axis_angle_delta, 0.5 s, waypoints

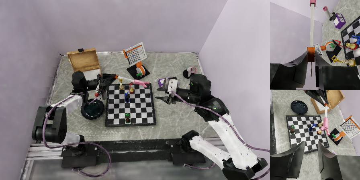R 182 -114 331, 37 88 -31, 90 -25 36, 33. L 339 107 245, 19 -98 0, -37 -7 -93, 15. Camera -173 22 953, 52 -4 -86, -4 -100 2

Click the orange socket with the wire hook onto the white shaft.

right position: 2.3 1.1 -1.7; rotation: -0.47 -0.88 0.02 26.1; gripper: 3.3
left position: 0.0 0.0 0.0; rotation: 0.12 0.83 0.54 0.1; gripper: 0.0
